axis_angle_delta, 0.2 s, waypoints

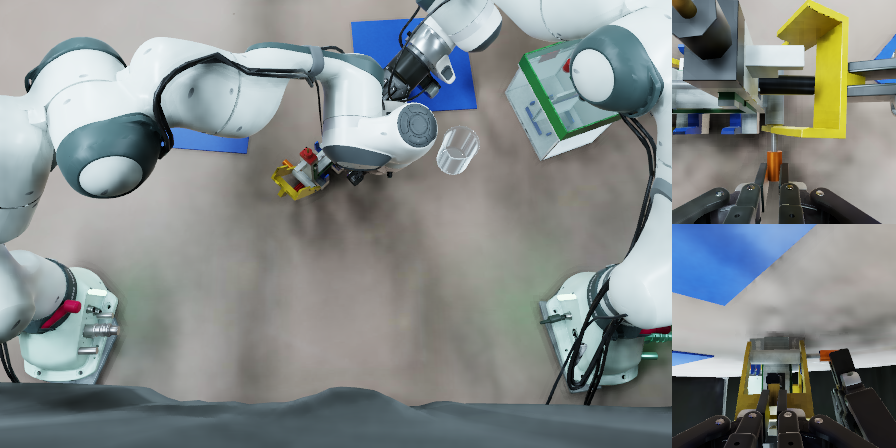R 386 -57 79, -63 67 -38, -73 -68 1, 10. L 293 -65 36, 20 17 -97, 71 -70 3, 13. Camera -172 1 1146, 29 0 -96, 1 -100 1

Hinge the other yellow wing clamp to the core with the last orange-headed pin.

right position: -0.2 -0.1 0.0; rotation: -0.40 0.45 0.80 0.3; gripper: 0.0
left position: 0.8 1.1 0.1; rotation: 0.13 -0.54 -0.83 1.4; gripper: 0.0
